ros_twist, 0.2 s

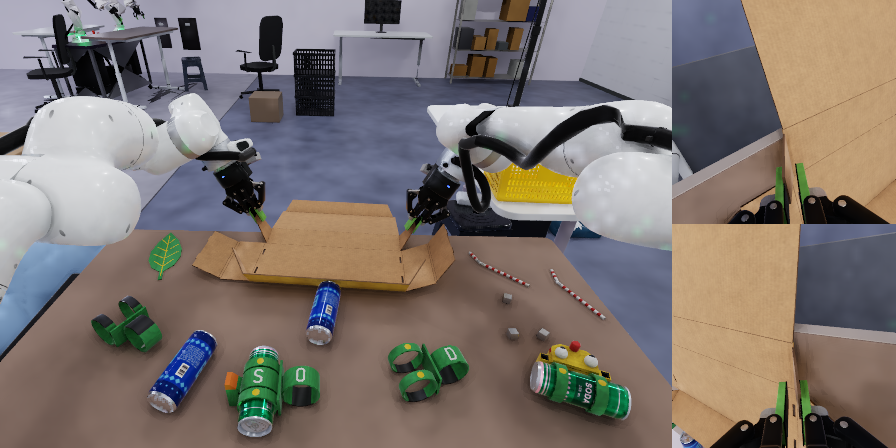R 732 -187 55, -9 47 -88, -3 -88 -47, 14. L 756 225 56, -9 -47 -88, -9 -87 48, 13. Camera -113 2 595, 84 1 -54, 2 -100 1

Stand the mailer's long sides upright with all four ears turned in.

right_twist: {linear: {x: 0.001, y: -0.001, z: 0.003}, angular: {x: -0.02, y: 0.00, z: 0.01}}
right_gripper: {position: 0.014}
left_twist: {linear: {x: 0.002, y: -0.001, z: -0.001}, angular: {x: 0.00, y: 0.01, z: 0.00}}
left_gripper: {position: 0.000}
